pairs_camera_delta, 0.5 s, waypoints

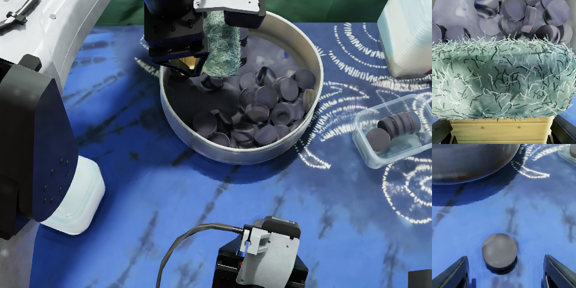R 61 130 689, 19 -52 83, 97 21 -9, 58. L -30 -123 672, 20 40 89, 5 90 -42, 68. Camera 715, 5 -41 -91

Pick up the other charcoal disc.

R: position x=+0 y=-14 z=+29 rotation rx=+3.0 ry=-2.0 rz=+0.8 grip=+1 | L: position x=+0 y=+0 z=+0 grip=-41
